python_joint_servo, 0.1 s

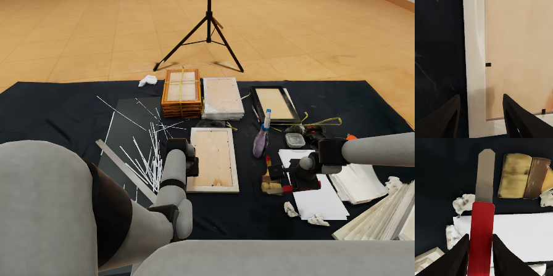R joints -58 48 -91 -89 8 30 -33, 432 -245 145, 7 -1 -100, 100 -1 7, 23. L joints -4 -12 6 -74 -12 64 -10, 549 122 49, 29 -15 -94, -1 -99 15, 44. Torso joints 21. Base. Camera 64 60 751, 70 -1 -71, 0 -100 1
right.servo_j([-1.008, 0.842, -1.585, -1.551, 0.144, 0.526, -0.583])
right.gripper.move(0.023)
left.servo_j([-0.068, -0.217, 0.100, -1.291, -0.211, 1.109, -0.167])
left.gripper.move(0.044)
torso.move(0.021)
base.move(0.000, 0.000, 0.000)

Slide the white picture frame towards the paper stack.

right.gripper.move(0.000)
left.servo_j([-0.069, -0.216, 0.102, -1.289, -0.212, 1.106, -0.167])
left.gripper.move(0.045)
